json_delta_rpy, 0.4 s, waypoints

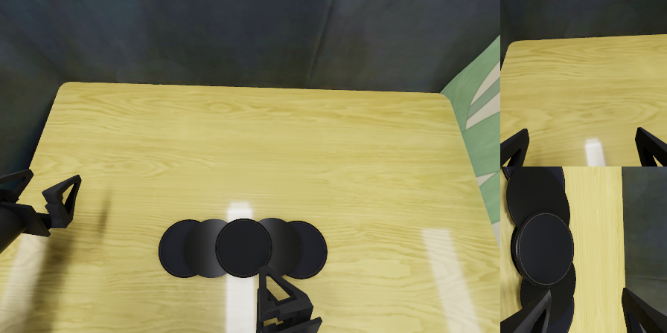R 263 -128 112, 81 34 -47, 52 -7 85, 59. L 430 243 129, 87 -13 -47, -14 -99 0, 89. Camera 274 -106 547, 40 0 -92, 0 -100 0

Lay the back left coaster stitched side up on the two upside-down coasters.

{"right": {"position": {"x": -5.9, "y": -11.3, "z": 43.9}, "rotation": {"roll": 14.5, "pitch": 3.8, "yaw": -10.9}, "grip": 1.00}, "left": {"position": {"x": -0.1, "y": 0.2, "z": -0.1}, "grip": 1.00}}
